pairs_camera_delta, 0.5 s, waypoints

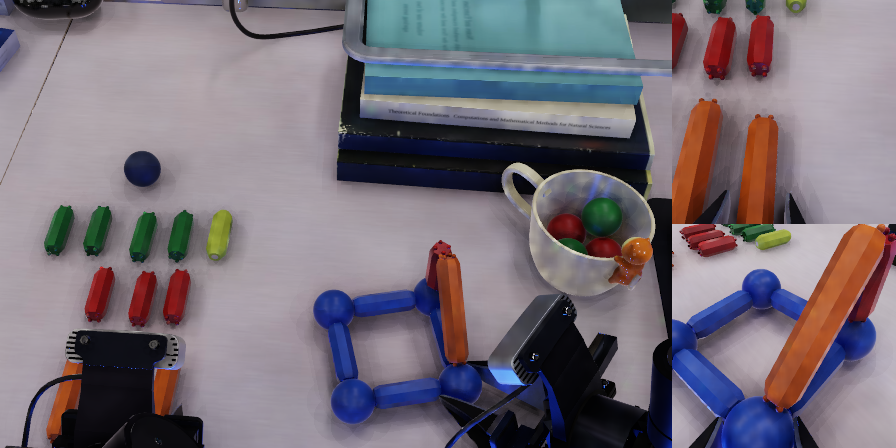R 101 126 661, -74 -20 64, 61 -60 52, 34. L -136 147 654, 7 -24 97, 100 6 -6, 28. Camera 609, 0 -64 -77

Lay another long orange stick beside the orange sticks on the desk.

R: position x=+3 y=-3 z=+4 rotation rx=+0.5 ry=+1.6 rz=+0.6 grip=-34 | L: position x=+0 y=-23 z=-23 rotation rx=+0.6 ry=-0.9 rz=-0.3 grip=+1
